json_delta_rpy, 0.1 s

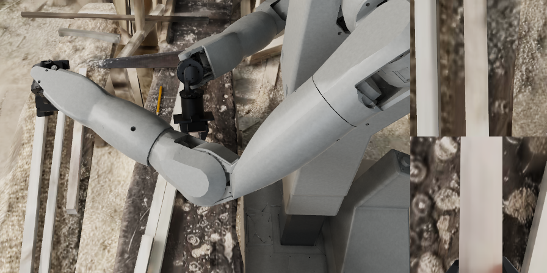R 344 52 66, -8 51 -85, 99 16 0, 23. L 688 -34 115, 5 -42 -91, -99 -15 1, 89. Camera 291 809 1024, 2 -64 -77, -100 -4 0

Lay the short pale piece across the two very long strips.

{"right": {"position": {"x": 4.0, "y": -14.2, "z": -0.1}, "rotation": {"roll": -0.2, "pitch": -0.1, "yaw": 3.6}, "grip": 0.00}, "left": {"grip": 1.00}}
